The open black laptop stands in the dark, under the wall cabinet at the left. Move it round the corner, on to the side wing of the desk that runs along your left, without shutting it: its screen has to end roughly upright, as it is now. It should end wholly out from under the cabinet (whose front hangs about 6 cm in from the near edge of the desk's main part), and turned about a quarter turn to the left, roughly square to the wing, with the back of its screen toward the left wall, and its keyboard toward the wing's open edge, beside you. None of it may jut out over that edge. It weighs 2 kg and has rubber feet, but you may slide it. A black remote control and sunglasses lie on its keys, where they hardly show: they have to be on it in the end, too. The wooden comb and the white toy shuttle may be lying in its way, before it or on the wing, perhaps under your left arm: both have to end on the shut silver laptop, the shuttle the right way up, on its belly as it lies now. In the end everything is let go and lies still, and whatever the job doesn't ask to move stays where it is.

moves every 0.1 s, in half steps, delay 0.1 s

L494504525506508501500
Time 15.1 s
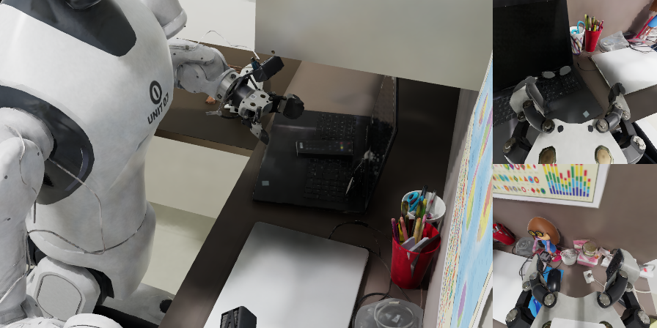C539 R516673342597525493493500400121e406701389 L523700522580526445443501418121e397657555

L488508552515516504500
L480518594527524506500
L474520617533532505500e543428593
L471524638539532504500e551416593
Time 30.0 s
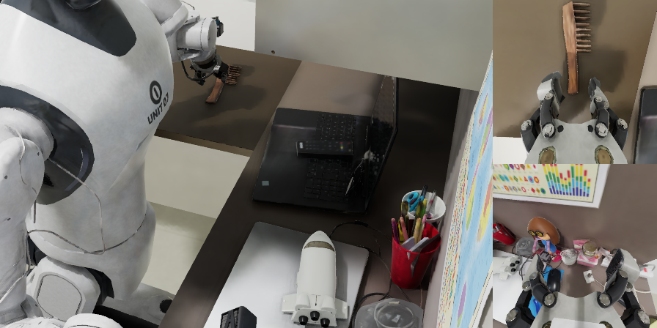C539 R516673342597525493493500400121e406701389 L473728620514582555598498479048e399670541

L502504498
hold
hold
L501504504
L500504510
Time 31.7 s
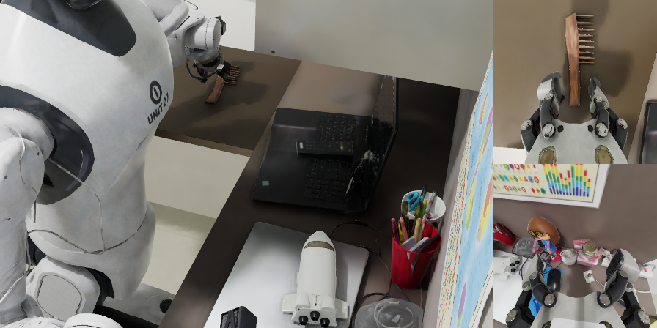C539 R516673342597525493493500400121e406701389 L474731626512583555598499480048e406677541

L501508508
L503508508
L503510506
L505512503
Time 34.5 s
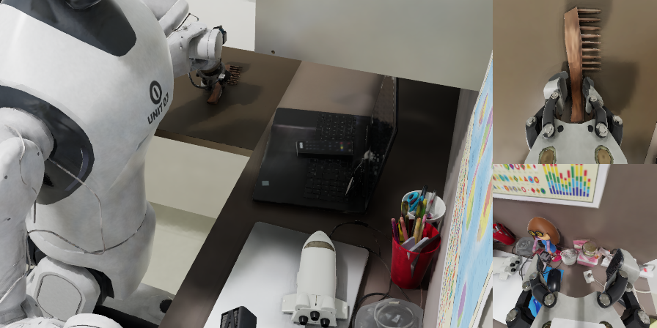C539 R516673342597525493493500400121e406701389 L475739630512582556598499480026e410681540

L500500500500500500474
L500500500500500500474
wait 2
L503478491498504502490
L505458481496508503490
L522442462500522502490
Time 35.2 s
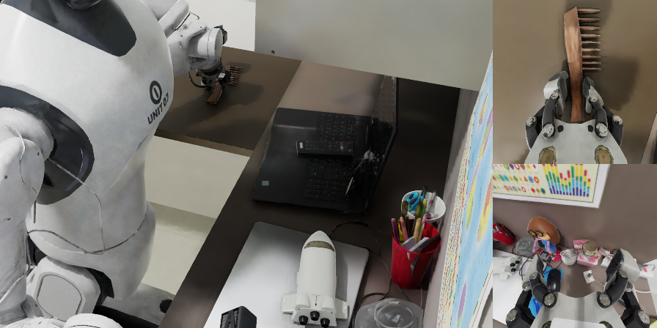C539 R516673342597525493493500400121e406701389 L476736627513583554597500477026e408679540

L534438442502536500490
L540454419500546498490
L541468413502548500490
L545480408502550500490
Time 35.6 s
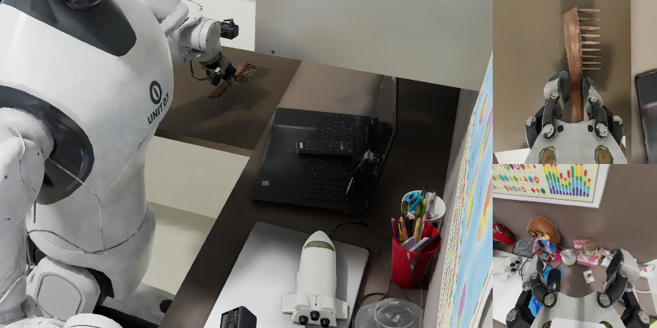C539 R516673342597525493493500400121e406701389 L484727613529583548586499449026e401674538

L544486406500550498490
L540490407500550498490
L537492409500550500490
L533496410500550500490e473460506
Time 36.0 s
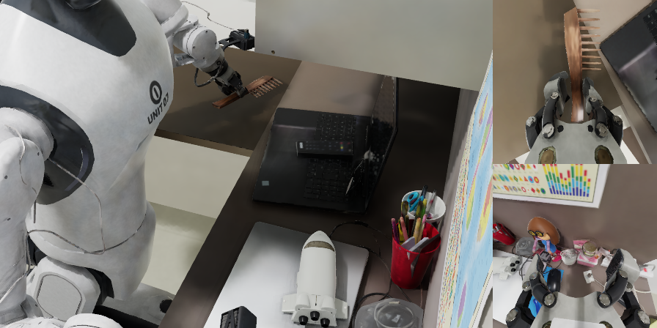C539 R516673342597525493493500400121e406701389 L494724593546582534562498421026e395668535

L529496411500550498490e475458510
L520498410500552498490
L519498412500552498490
L513498413498550498490
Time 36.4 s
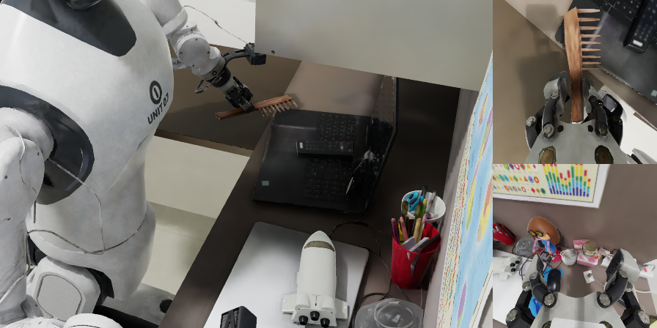C539 R516673342597525493493500400121e406701389 L499724575557581514528497404026e391661537

L511498413498550498490
L507500414498550498490
L505500416500552498490
L501502417498552498490
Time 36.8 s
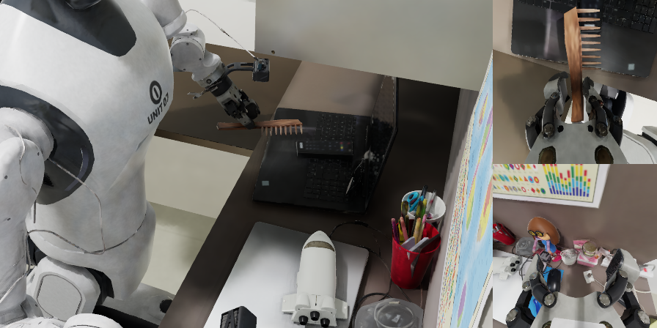C539 R516673342597525493493500400121e406701389 L501724556559580491492495400026e390656541

L497502415496550499490
L493504416498550498490
L493504414498552498490
L494502410496552499490
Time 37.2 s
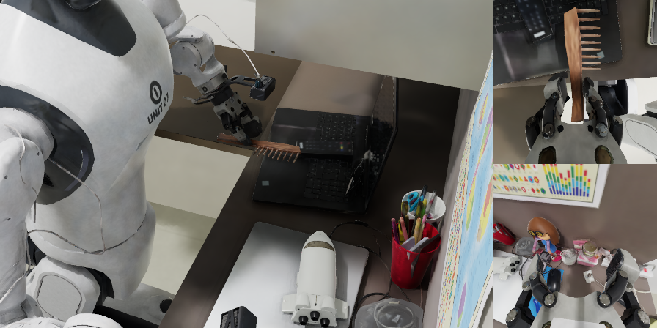C539 R516673342597525493493500400121e406701389 L500724539552579468456493410026e392654549

L496502408496550499490
L499500401498550498490e545504568
L500498395498552498490e561508578
L501496387498554498490
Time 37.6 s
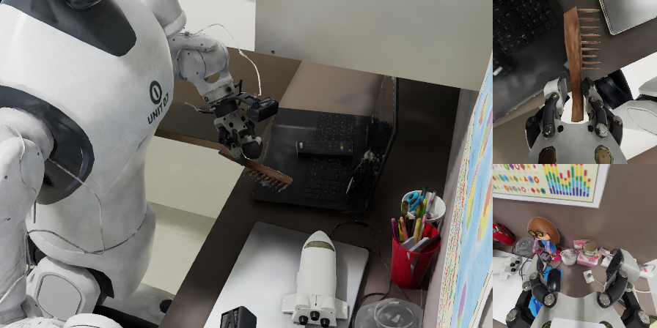C539 R516673342597525493493500400121e406701389 L499725519538578450427491432026e401656560

L504496382500554498490
L509492375502552498490
L510490371502548498490e637558552
L515488372503544495490e647562532
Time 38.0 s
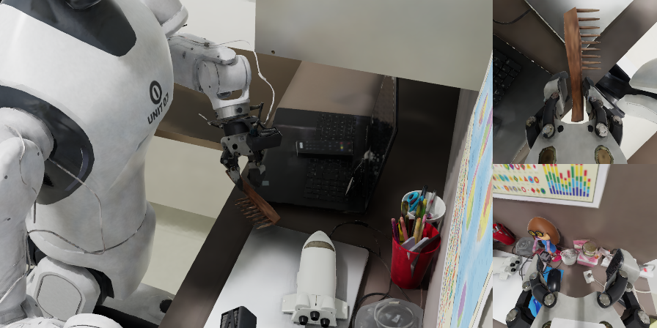C539 R516673342597525493493500400121e406701389 L500725494518579441408492461026e422665570

L514490378505540495490
L517490384503536493490
L519492388503532493481
L519500390505530493500
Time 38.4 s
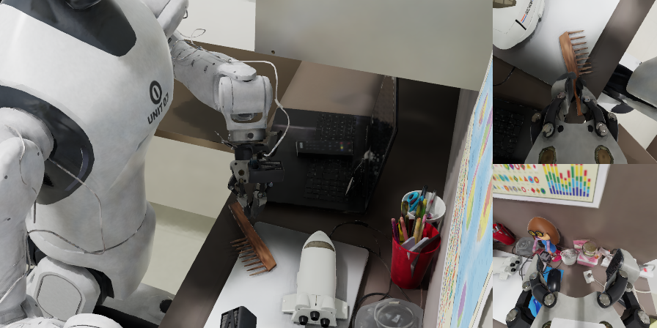C539 R516673342597525493493500400121e406701389 L502724472504581442401495486000e446678569

L519504386503532493500
L500500500500500500500
L500500500500500500500
L497512494506506499500
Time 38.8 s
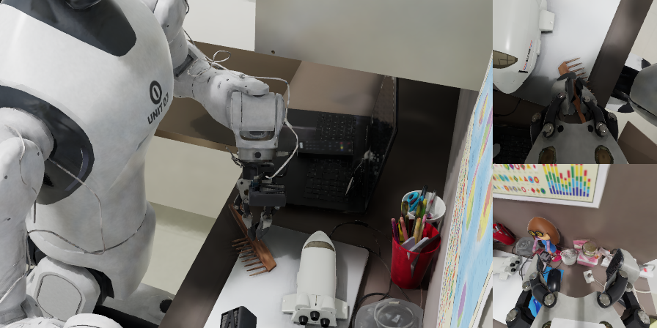C539 R516673342597525493493500400121e406701389 L503726463500583444400496495000e458685561

L505496477498506498500
L504500499
hold
hold
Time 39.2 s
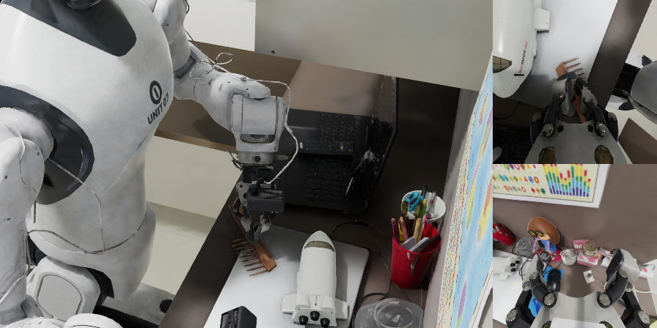C539 R516673342597525493493500400121e406701389 L503725460499582443400496497000e457684562

hold
L499502518498490500516
L494504537496480503516
L483510561497470505529
L479512576494464503520
L475514575498466502528
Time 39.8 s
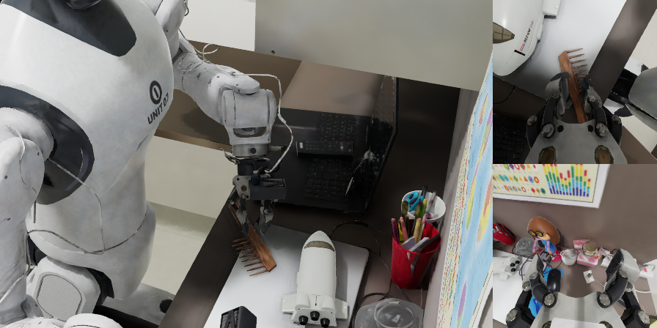C539 R516673342597525493493500400121e406701389 L502726470510579439403496478030e446679567

L476514568503470504519
L483506547502478502517
L487506534502484500508
L492502515500492500505
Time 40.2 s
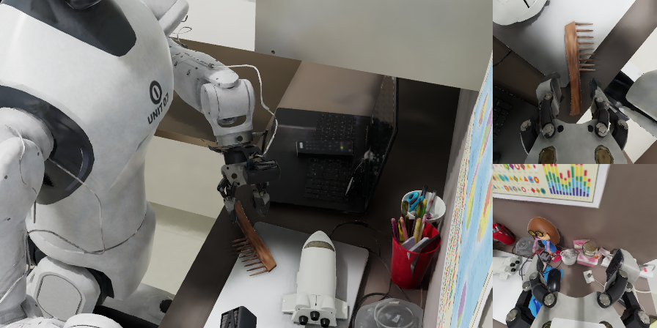C539 R516673342597525493493500400121e406701389 L499728480520580443408496462054e433671573

L495500507
hold
hold
hold
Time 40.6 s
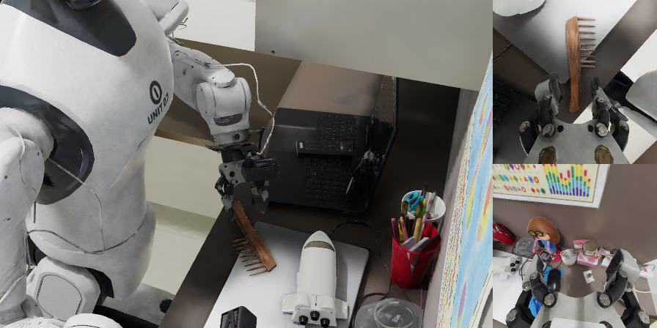C539 R516673342597525493493500400121e406701389 L499728481520580443408496461056e431669573

hold
L500506498
L502510498504500497500
L502510498
L500508498
L502512498504500497500
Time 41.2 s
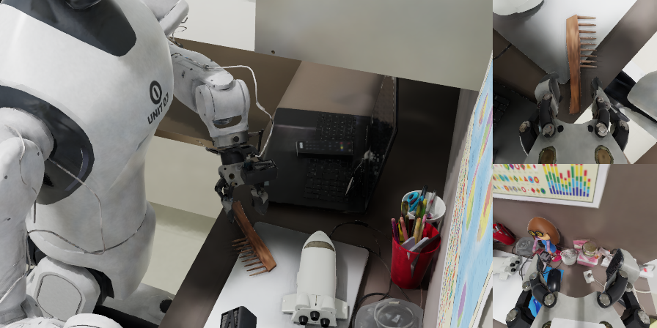C539 R516673342597525493493500400121e406701389 L499729481521580445408497461056e431670573

L502510498
L499508496504502499500
L502512498506502497500
L504508497
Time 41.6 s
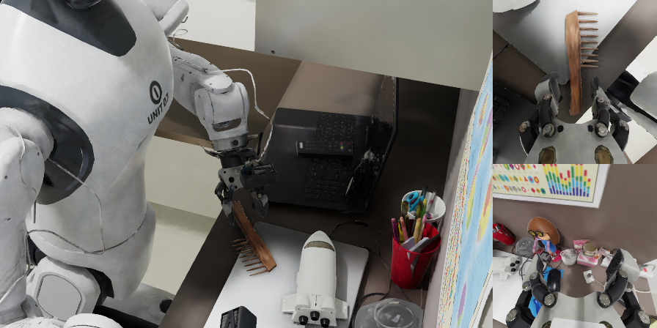C539 R516673342597525493493500400121e406701389 L499731481523582447408501462056e431671572

L500508498
L500508500
L500510500
L500512500
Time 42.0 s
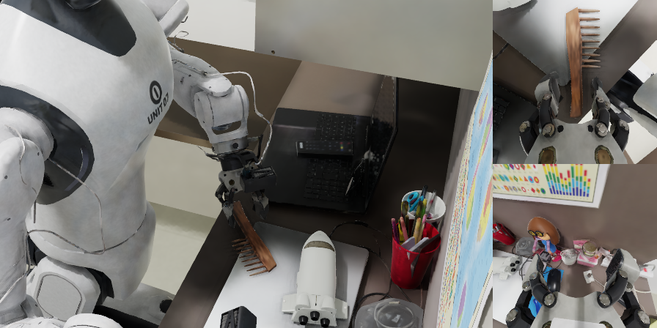C539 R516673342597525493493500400121e406701389 L499733481523582447408501462056e432671572

L500512498
L500510498
L500504498500500500460
L500500500500500500460
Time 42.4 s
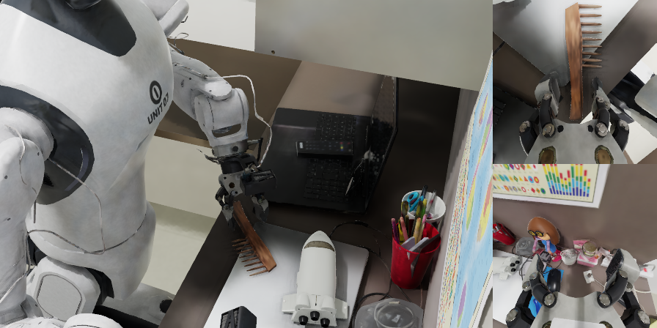C539 R516673342597525493493500400121e406701389 L499734481523582447408501461044e432672571

L500500500500500500460
L500500500500500500473
L500500500500500500474
L500500500500500500474
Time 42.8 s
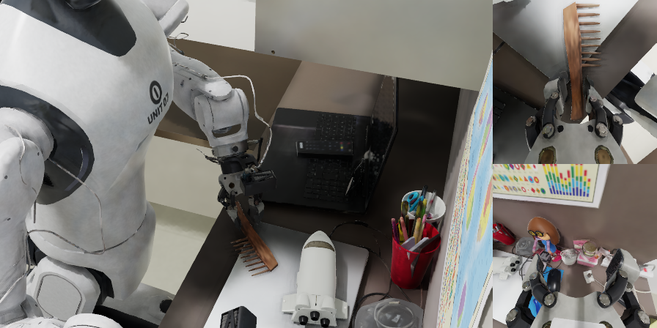C539 R516673342597525493493500400121e406701389 L499734481523582447408501461027e433672571

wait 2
L501488492500504500490
L504476485
L509472464498518498490
L512474450498532500490
L519484438500540498490
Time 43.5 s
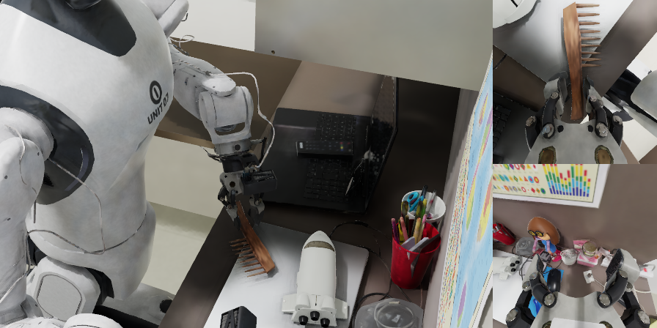C539 R516673342597525493493500400121e406701389 L499730474514582444404499473027e440676569

L526492429499544496490
L523496426500542498490
L527496423500536498490
L522502430500528498490
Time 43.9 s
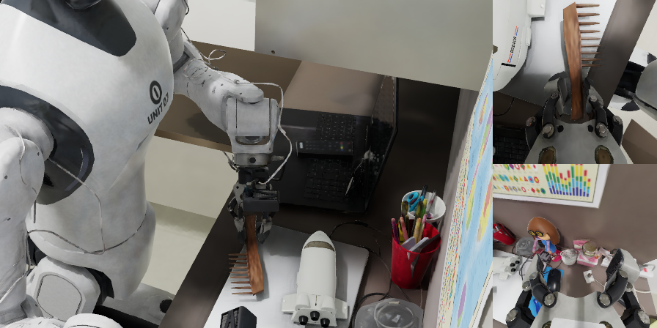C539 R516673342597525493493500400121e406701389 L503729460498582443400499503027e458684561

L519506438500522498490
L511514456500514500490e557504473
L509520468500508500490e545496487
L506522487
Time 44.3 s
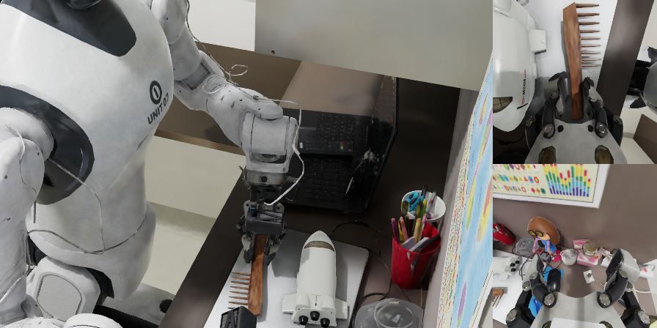C539 R516673342597525493493500400121e406701389 L505731450492582443401500514027e468688553

L503518493
L499510496
L500504498e509496503
Le509494505
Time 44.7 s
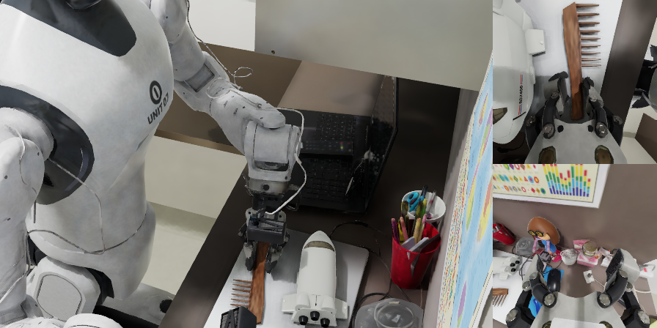C539 R516673342597525493493500400121e406701389 L505733449492582443401500514027e470687552

hold
hold
hold
L500502500500502500522
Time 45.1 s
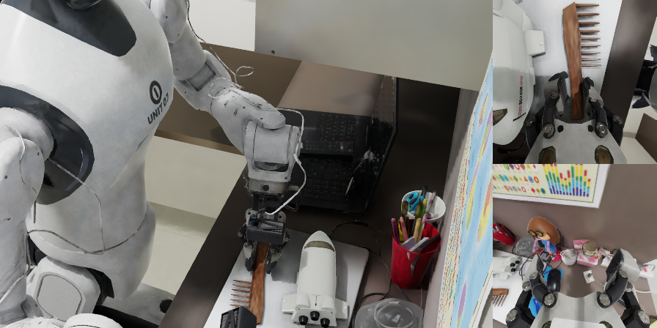C539 R516673342597525493493500400121e406701389 L505734449492582443401500514027e471687553

L500500500500502500522
L500500500500500500518
hold
hold
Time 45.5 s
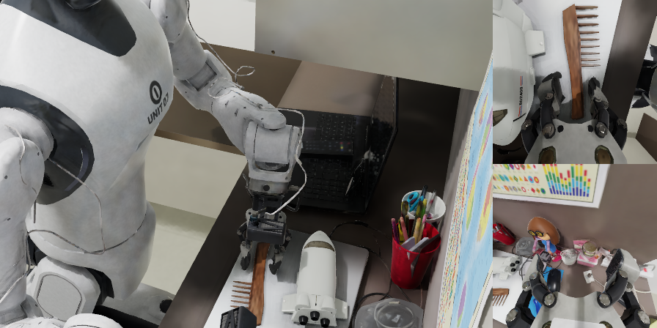C539 R516673342597525493493500400121e406701389 L506734449492582443401500515047e471687553

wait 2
L499472508
L498446514500498498500
L498426516496488490500
L490420514496482486500
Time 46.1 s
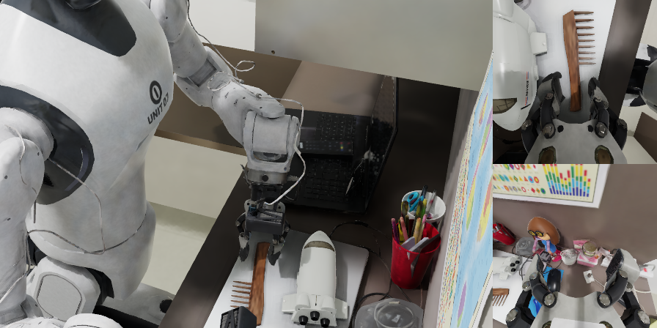C539 R516673342597525493493500400121e406701389 L505725451496582442401502511047e470685556

L486442516496476486500e474482538
L493464517496472484500e467482537
L516484540498464484500
L535490555498456486500
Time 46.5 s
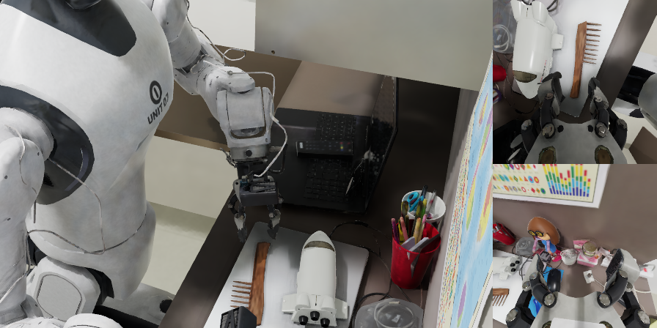C539 R516673342597525493493500400121e406701389 L506716456518579442402514489047e464681563

L558500572500450488500
L565506577500452490500
L576512583504450489517
L580512585504450489517
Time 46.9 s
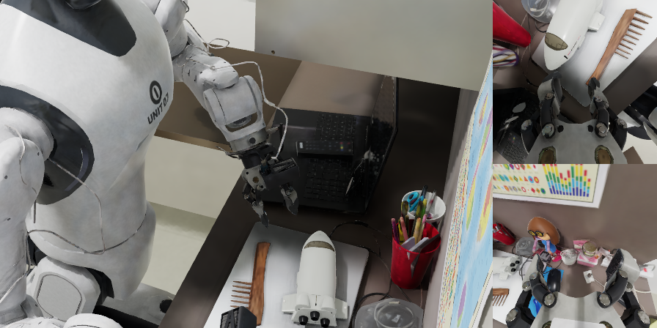C539 R516673342597525493493500400121e406701389 L520716472545577454414523455053e455679568

L577514581504450489524
L579514581504448489515e470522478
L572514576505450491522e479530467
L570512572505450491515
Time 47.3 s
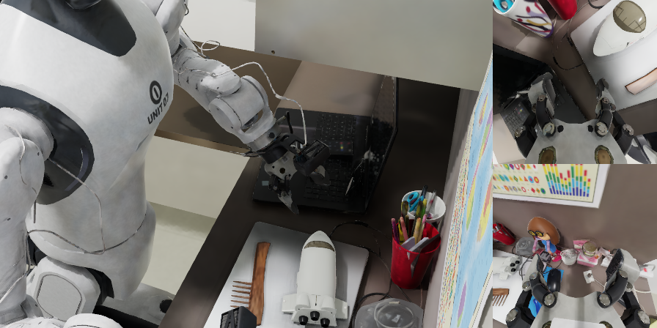C539 R516673342597525493493500400121e406701389 L536719488564573477438532428081e451681566

L567510565504450489522
L564508561506450489515
L553512553506452489522
L549514545506454489515
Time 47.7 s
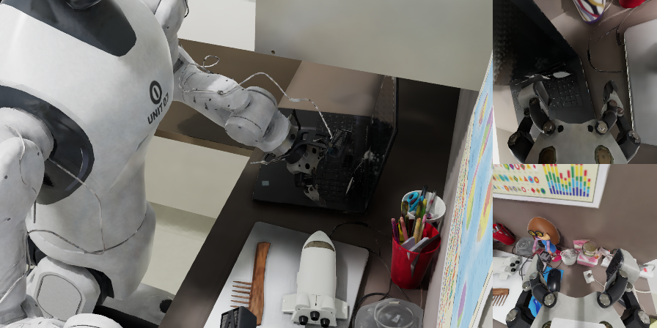C539 R516673342597525493493500400121e406701389 L549720503574567507471540413108e451688556

L540526534507462493512e507536430
L535532527507468495505e501534429
L519540517502478500500
L511540508500488500500
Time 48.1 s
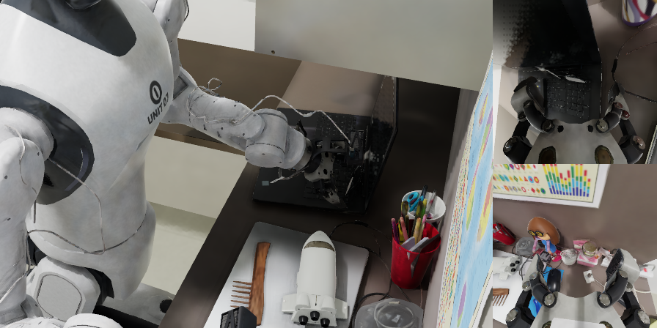C539 R516673342597525493493500400121e406701389 L556726509573563526493545411119e452693546

L505522505
L502508500e492504489
Le493504491
hold
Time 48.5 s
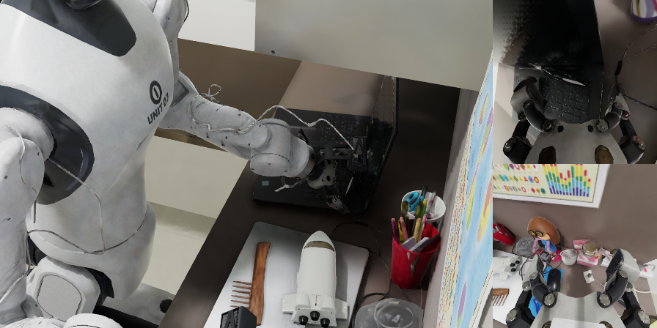C539 R516673342597525493493500400121e406701389 L557729509573563528495545411119e452694543

hold
hold
L498506502
L498510502
L496512503
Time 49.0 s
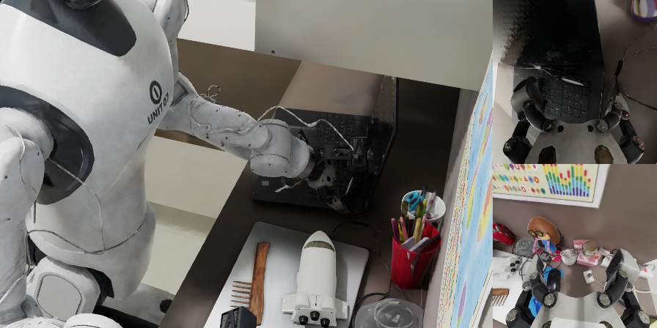C539 R516673342597525493493500400121e406701389 L557730509573563528495546411119e451694543

L498514502
L498514500e482504487
L498514500500502500500e481504485
L498514500
